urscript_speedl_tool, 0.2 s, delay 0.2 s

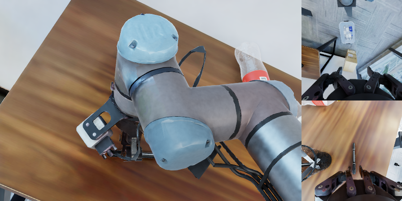R 176 657 348, 18 98 1, 11 -1 -99, 32. L -454 438 197, 0 88 48, -100 1 -3, 88. Camera 706, 27 79 55, 95 -32 0

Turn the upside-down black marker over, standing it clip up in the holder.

speedl(in_tool([0.000, 0.000, 0.000, 0.01, 0.00, 0.00]), a=5) # right
rq_move(162) # right
speedl(in_tool([0.000, 0.000, 0.000, 0.00, 0.00, 0.00]), a=5) # left
rq_move(0) # left
